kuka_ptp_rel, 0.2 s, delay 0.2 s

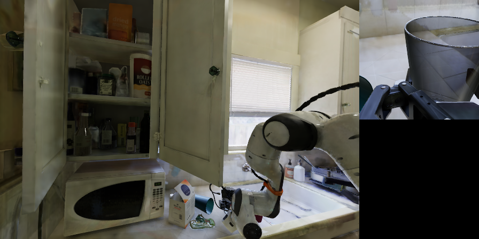R joints -3 34 -11 -125 -150 123 -5, 641 -245 248, 77 -60 -21, -62 -79 0, 74. Camera 87 496 743, 84 -55 -1, -55 -84 3

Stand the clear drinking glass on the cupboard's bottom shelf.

PTP_REL {A1 0.18, A2 -3.63, A3 -0.43, A4 -1.39, A5 0.18, A6 1.91, A7 -1.53}
GRIP(34.2)
